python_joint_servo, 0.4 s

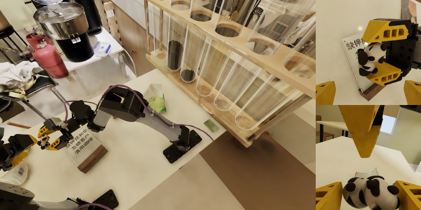R joints 43 138 78 68 -56 -6, 310 252 140, -17 98 9, 96 15 24, 55. L joints 33 93 80 -80 40 30, 289 289 181, 31 -57 -76, -4 -80 59, 70. Camera -123 4 705, 46 -33 -83, -58 -81 0
right.servo_j([0.755, 2.402, 1.370, 1.191, -0.983, -0.108])
right.gripper.move(0.055)
left.servo_j([0.570, 1.629, 1.399, -1.404, 0.706, 0.525])
left.gripper.move(0.070)

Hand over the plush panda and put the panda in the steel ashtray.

right.servo_j([0.767, 2.420, 1.394, 1.199, -0.978, -0.112])
right.gripper.move(0.030)
